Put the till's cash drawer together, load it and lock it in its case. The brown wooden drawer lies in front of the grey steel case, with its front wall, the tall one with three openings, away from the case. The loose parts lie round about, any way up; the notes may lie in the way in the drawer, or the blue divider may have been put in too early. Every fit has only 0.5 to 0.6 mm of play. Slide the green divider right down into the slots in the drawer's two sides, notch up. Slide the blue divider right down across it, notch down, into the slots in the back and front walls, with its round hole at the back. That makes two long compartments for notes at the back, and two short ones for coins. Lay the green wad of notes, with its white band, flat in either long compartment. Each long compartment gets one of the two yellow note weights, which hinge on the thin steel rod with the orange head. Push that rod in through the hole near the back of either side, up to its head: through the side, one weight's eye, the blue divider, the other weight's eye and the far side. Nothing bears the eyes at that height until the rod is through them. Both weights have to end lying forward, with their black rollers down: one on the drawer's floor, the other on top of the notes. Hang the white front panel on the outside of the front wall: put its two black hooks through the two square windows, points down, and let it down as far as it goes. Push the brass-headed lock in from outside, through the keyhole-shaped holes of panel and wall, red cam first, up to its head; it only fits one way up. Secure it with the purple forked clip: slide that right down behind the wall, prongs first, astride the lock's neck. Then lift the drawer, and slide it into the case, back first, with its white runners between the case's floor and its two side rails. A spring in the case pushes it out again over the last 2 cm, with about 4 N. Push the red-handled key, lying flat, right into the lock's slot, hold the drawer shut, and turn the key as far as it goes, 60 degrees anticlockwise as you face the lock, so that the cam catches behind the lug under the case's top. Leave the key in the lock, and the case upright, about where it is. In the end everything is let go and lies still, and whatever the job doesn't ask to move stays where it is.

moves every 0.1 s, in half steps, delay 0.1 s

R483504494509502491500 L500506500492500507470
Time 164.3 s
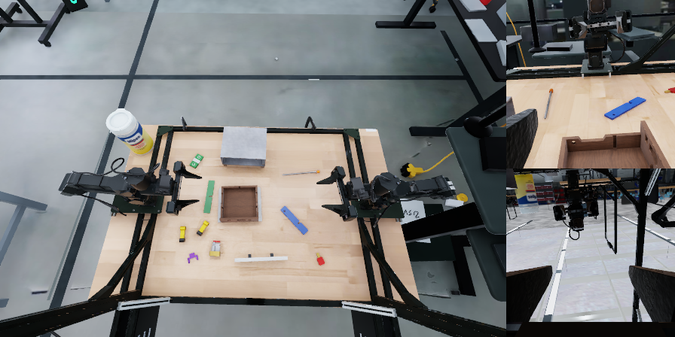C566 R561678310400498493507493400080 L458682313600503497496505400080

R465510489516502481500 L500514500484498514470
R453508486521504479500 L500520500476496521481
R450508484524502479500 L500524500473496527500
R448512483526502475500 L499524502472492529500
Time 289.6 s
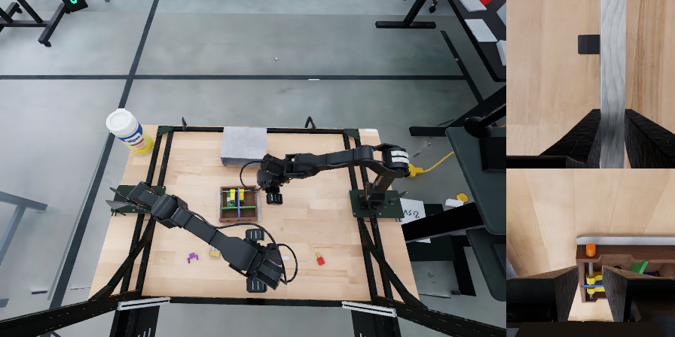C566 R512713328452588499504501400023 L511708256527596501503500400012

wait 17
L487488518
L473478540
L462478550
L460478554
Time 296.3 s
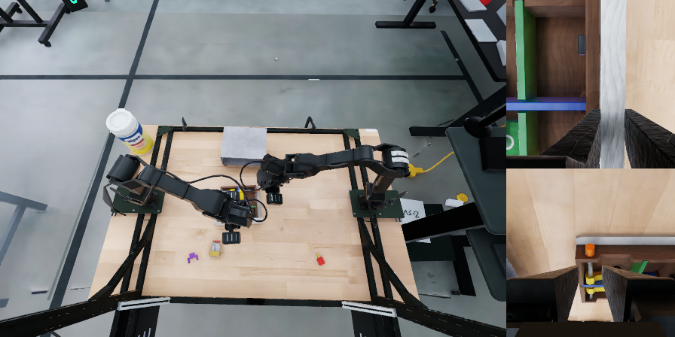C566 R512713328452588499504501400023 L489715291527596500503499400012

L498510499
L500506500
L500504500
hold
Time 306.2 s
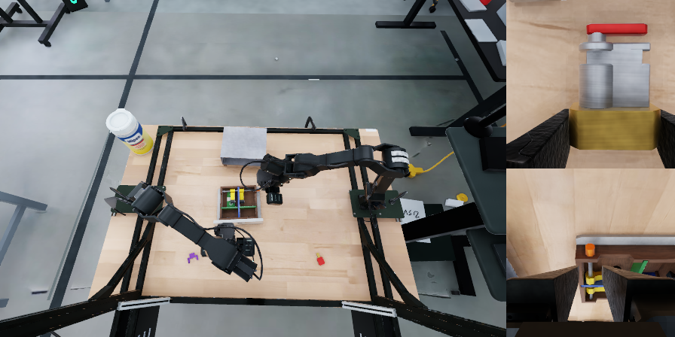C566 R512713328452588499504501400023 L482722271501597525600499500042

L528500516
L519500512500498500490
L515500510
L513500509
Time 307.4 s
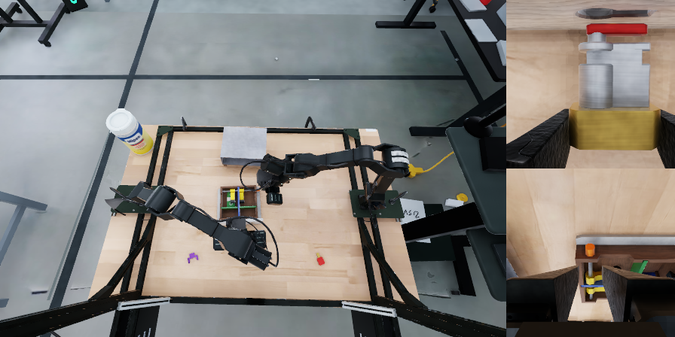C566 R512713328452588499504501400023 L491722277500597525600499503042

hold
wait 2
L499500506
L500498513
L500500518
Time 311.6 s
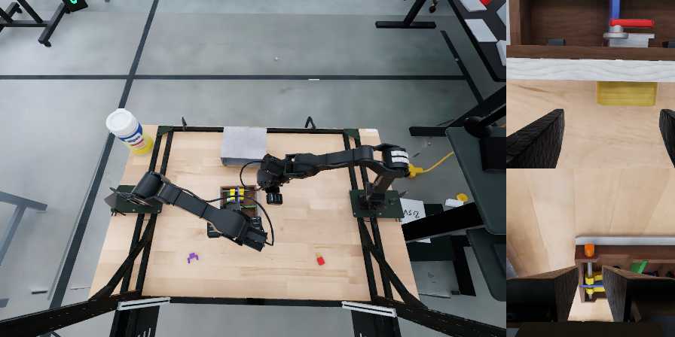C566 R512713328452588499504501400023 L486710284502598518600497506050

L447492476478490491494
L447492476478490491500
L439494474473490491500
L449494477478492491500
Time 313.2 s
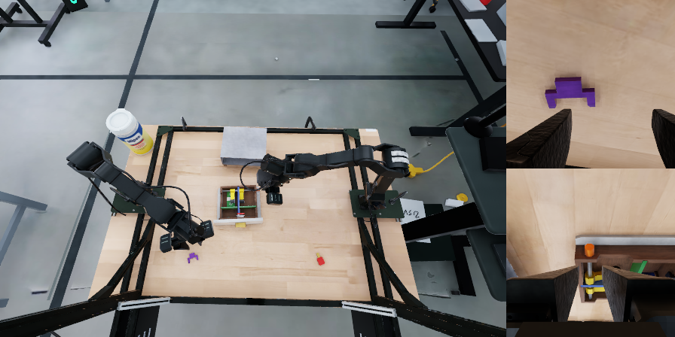C566 R512713328452588499504501400023 L447719266516591462595496531043

L483514494491498500500
L485512495494500499500
L487510496496498500500
L491508496496498500500
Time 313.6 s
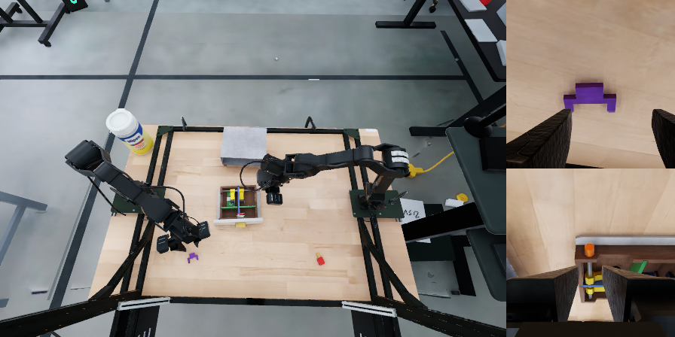C566 R512713328452588499504501400023 L444722265517589457595497532043

L491506496
L493506496496500500500
L490506497
L492506498496500500500
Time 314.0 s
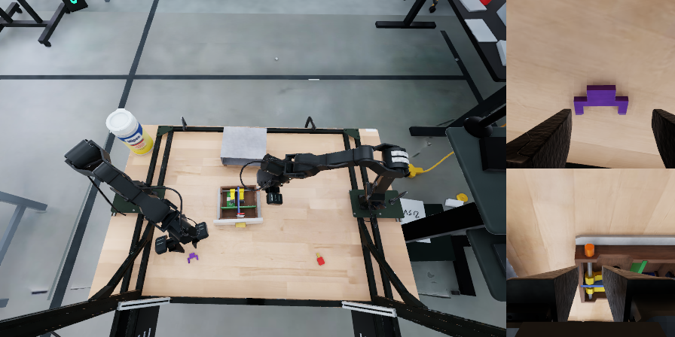C566 R512713328452588499504501400023 L442723264517588455595498533043

L493506496
hold
hold
hold
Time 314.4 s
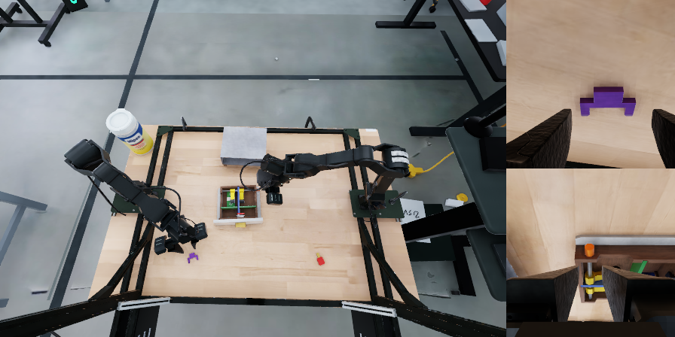C566 R512713328452588499504501400023 L441724263517587454595498533043

hold
L504512493
L507524486
L505526485
L504520487
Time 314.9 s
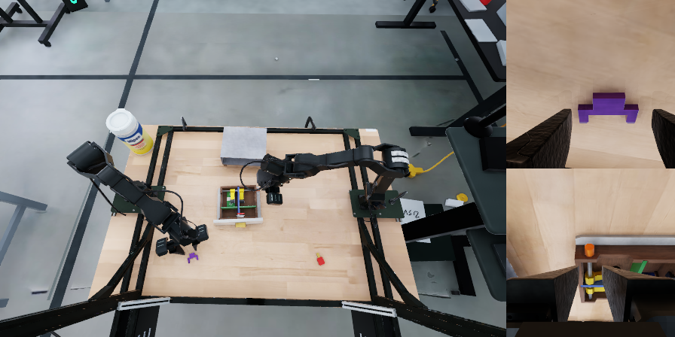C566 R512713328452588499504501400023 L442727261517587454595499533043

L505518489
L504518491
L503510495
L499504497
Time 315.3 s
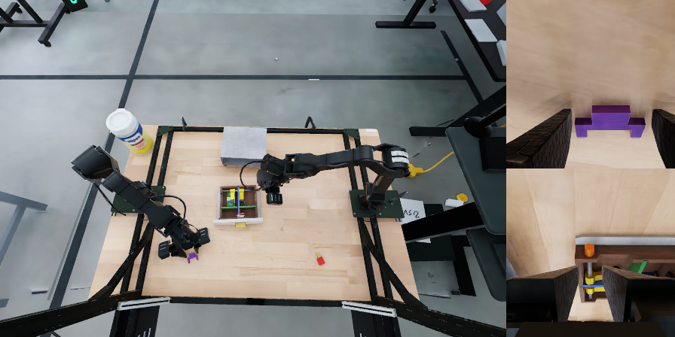C566 R512713328452588499504501400023 L443730259517587454595498533043

L498502499499498502460
L500502500501498503460
L499500502502500501471
L499500502500500500482
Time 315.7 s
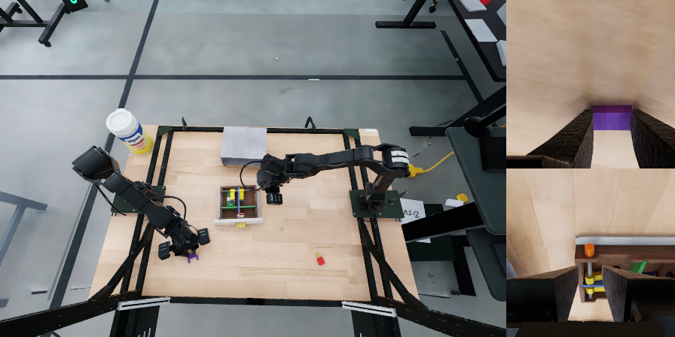C566 R512713328452588499504501400023 L443730259517587453594499533019

L499502502500500500482
L500500500500500500482
L499482502
L500464500
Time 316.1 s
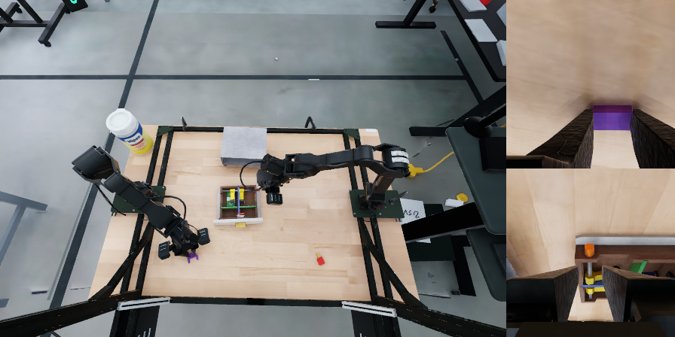C566 R512713328452588499504501400023 L443730259517587453594499533019

L501456498
L501462498
L504476497
L501490498
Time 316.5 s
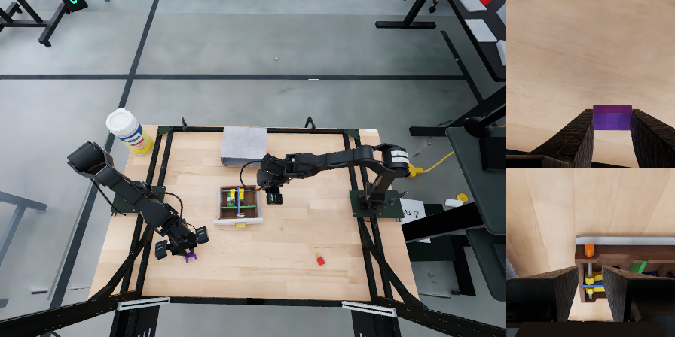C566 R512713328452588499504501400023 L442723260517587454594499533019

hold
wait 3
R518486500 L504472502
R535472497 L506446505
R554454491 L512422508501504498490
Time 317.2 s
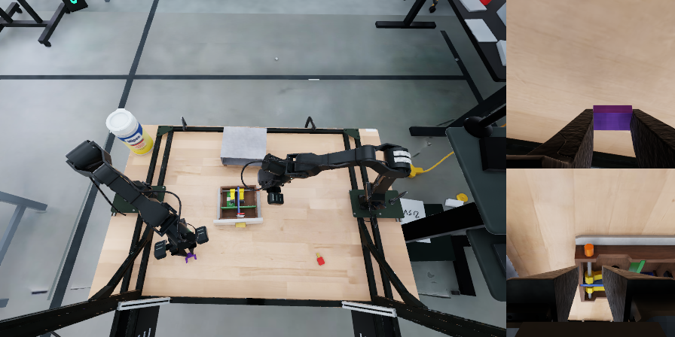C566 R514711328452588499504501400023 L443719260517587454594499533019

R565446490 L511414514502510496490
R565448490 L517428515503524490490
R560452492 L518456518505534489490
R548462493 L520476514505538485490
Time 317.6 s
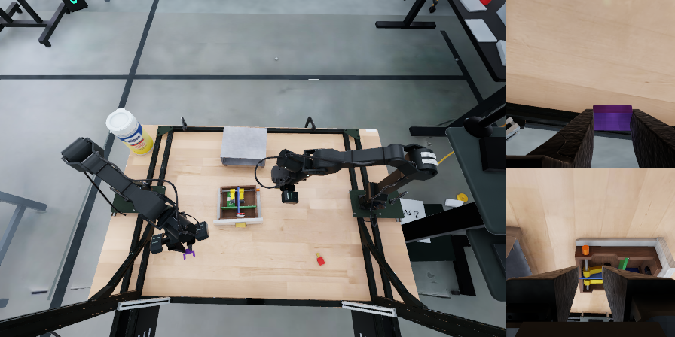C566 R526701326452588499504501400023 L446705262516587454597495523019

R538470496 L518486513504536487490
R519484498 L514494512504536487490
R505494498 L517498511504538487490
L517498511503538486490
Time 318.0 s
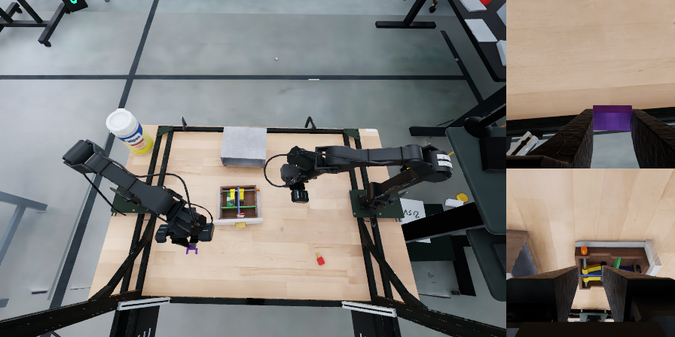C566 R532696326452588499504501400023 L450703265512587453599485497020

L516498513501538485490
L516498513501536485490
L517498511501536485490
L517500511501536485490
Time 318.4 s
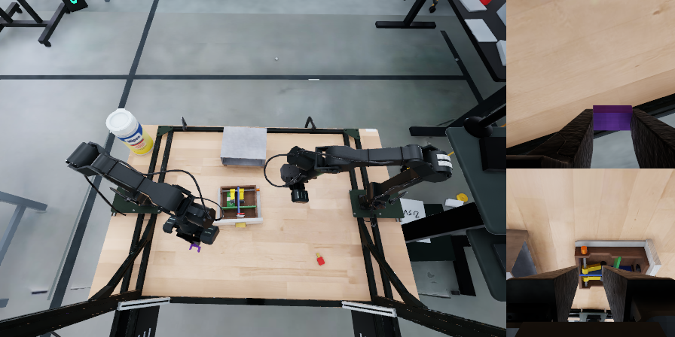C566 R532695325452588499504501400023 L453703268507587451592475469020

L516500513499536484490
L516498513497538483490
L518498513497536483490
L517498511497536483490
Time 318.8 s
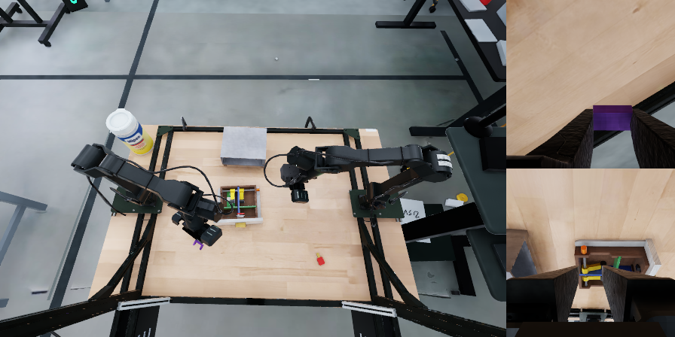C566 R532695325452588499504501400023 L456703270504585448579466450020

L519498512497536483490
L517500511497536483490
L516498513496536482490
L516498513494534481490
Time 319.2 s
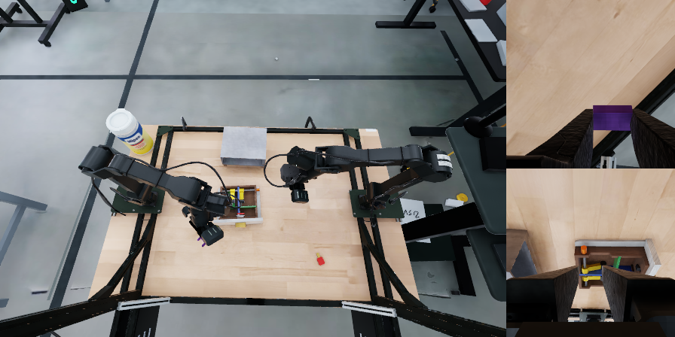C566 R532695325452588499504501400023 L460703273500584445558455432020

L516498513494534481490
L516500513495534479490
L519498512493534479490
L519498512493534479490
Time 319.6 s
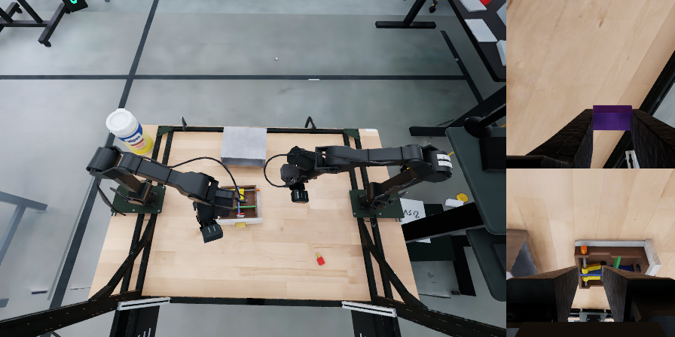C566 R532695325452588499504501400023 L463703275498581442537446424020

L518498513493534479490
L518498513493532479490
L516498513491532478490
L517498511491532478490
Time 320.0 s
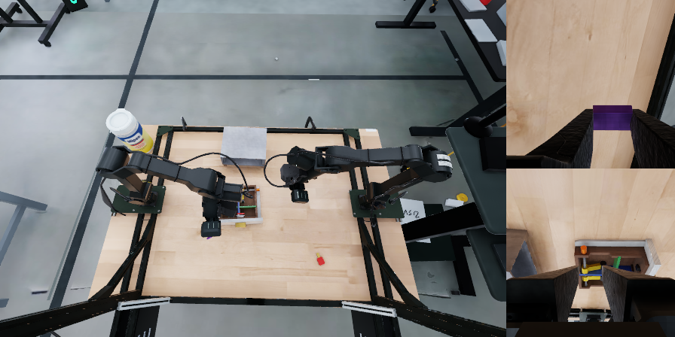C566 R532695325452588499504501400023 L467702278496578438510438422020

L517500511492530476490
L519498512490530475490
L519498512490530475490
L516498513490528475490
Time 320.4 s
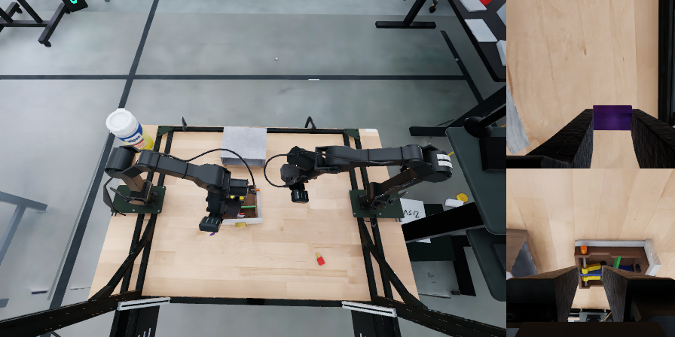C566 R532695325452588499504501400023 L471702280495574433479433428020

L518498513490528475490
L516498513489528472490
L516500513489528472490
L519500512489526472490
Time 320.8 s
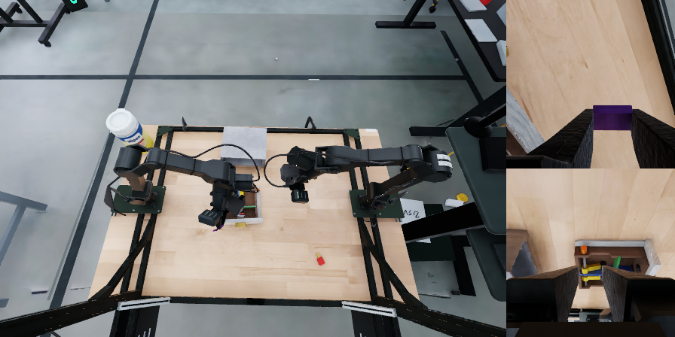C566 R532695325452588499504501400023 L474702283495570429457434438020

L519498512489526472490
L518498513490524470490
L518498513490524470490
L516498513490522470490
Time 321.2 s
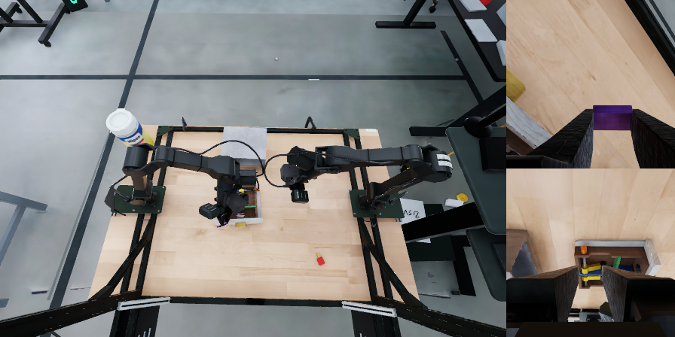C566 R532695325452588499504501400023 L477702285496566425435441452020

L516498513491522469490
L519496512489522468490
L519498512489522468490
L519498512490520466490
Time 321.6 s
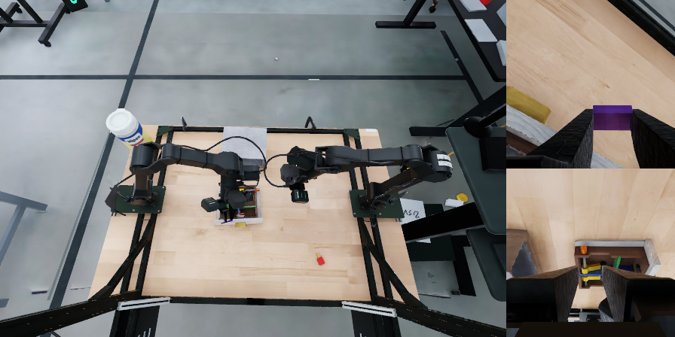C566 R532695325452588499504501400023 L481701287497561421417454468020

L516498513492520467490
L516498513492518467490
L518498513490518466490
L519500512491518464490
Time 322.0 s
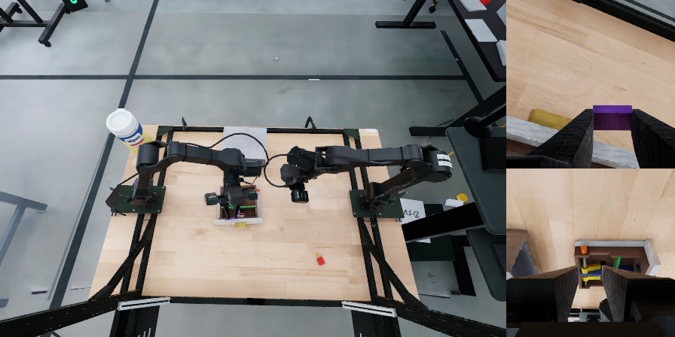C566 R532695325452588499504501400023 L484701290500556417405473482020

L519498512491516464490
L520510514494514468490
L521518513496512473490
L519522512496508480490
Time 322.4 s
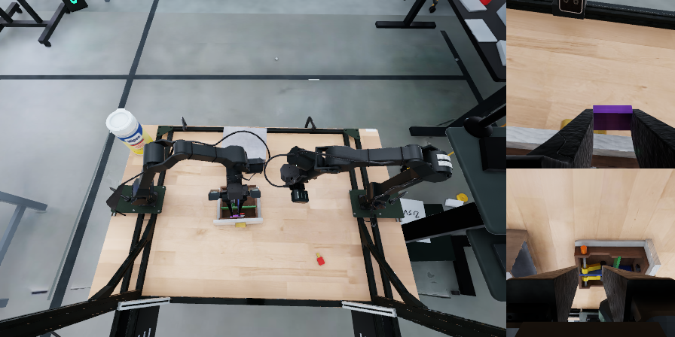C566 R532695325452588499504501400023 L487702292503551414400494493020

L512518508496504489490
L508516506
L505514503
L505510503
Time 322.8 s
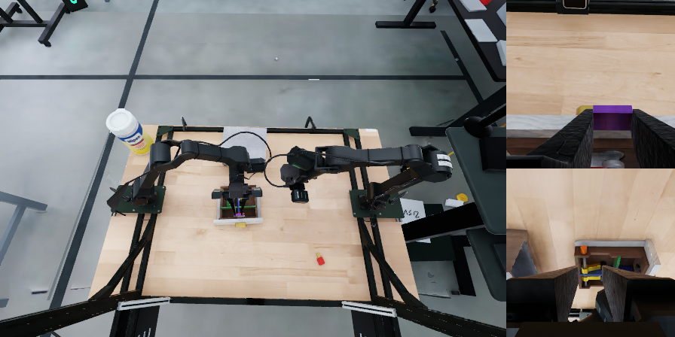C566 R532695325452588499504501400023 L490706294504549413400501496020

L505508503
L504510502
L503510504
L504510504
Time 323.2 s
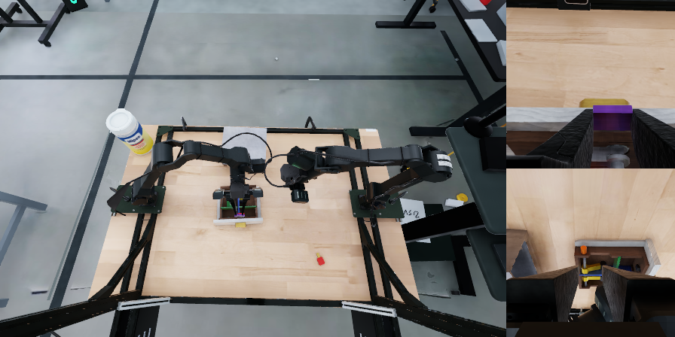C566 R532695325452588499504501400023 L490708294504549413400501496020

L502506501
hold
hold
hold
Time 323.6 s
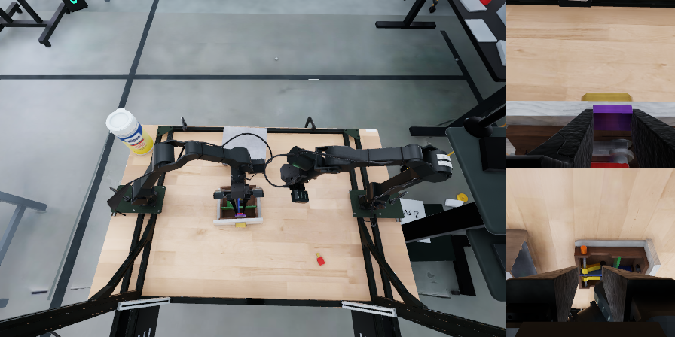C566 R532695325452588499504501400023 L491709294504549413400501496020

hold
L502506501
L501512503
L500514500
L501512498
L501512498
L500514500
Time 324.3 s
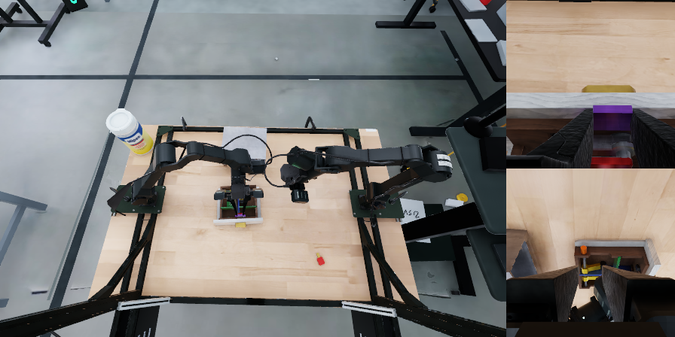C566 R532695325452588499504501400023 L491712294504549413400502496020

L499516502
L502512501
L500510500
L500510500
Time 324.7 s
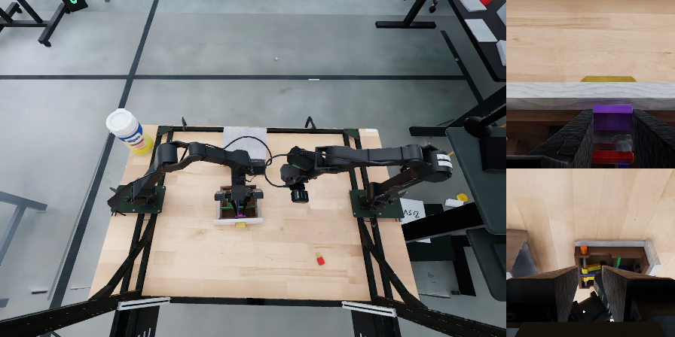C566 R532695325452588499504501400023 L491714294504549413400501496020

L500510500
L502510501
L500510500
L500504500
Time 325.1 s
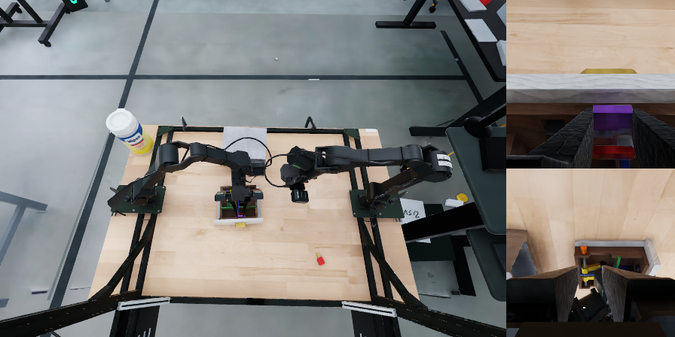C566 R532695325452588499504501400023 L491716294504549413400501496020

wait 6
R523502498 L500502500502500501514
R546502494 L500502500502500501511
R550502494 L498484508515500501509
R545502496 L496466516526500502500
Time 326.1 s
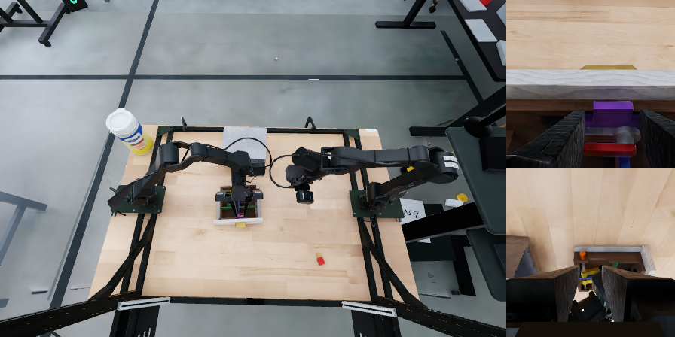C566 R538696325452588499504501400023 L491716295504550414400501496029

R526500497 L496458521533496505500
R509498500 L496460518535494511500
L495472511530488520500
L495484502525482526500
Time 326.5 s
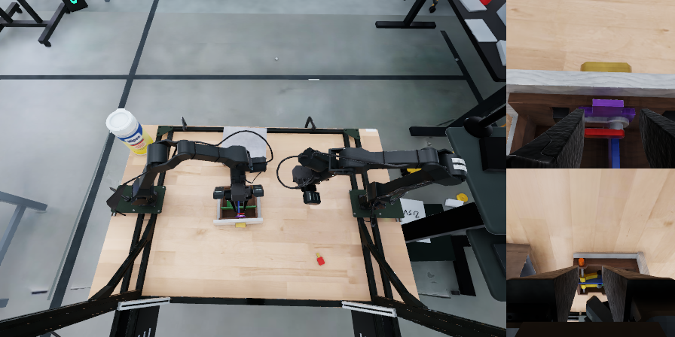C566 R542696324452588499504501400023 L490710298502568427400496494029

L495494497520478528500
L494498495518478527500
L494498495518476527500
L494498495518474527500
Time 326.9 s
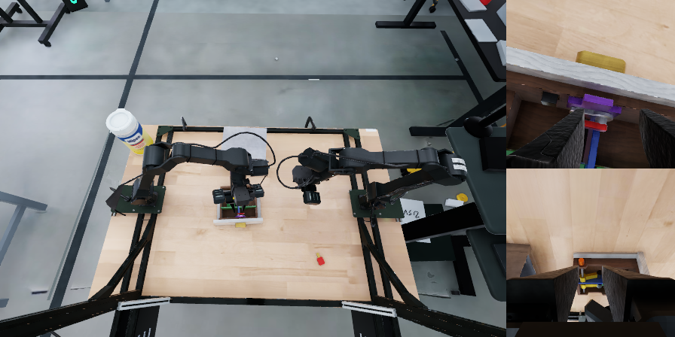C566 R542696324452588499504501400023 L489709298498578438405480478029

L495498493520472523507
L496498496521472521507
L496500494519472521505
L494500495519470521500
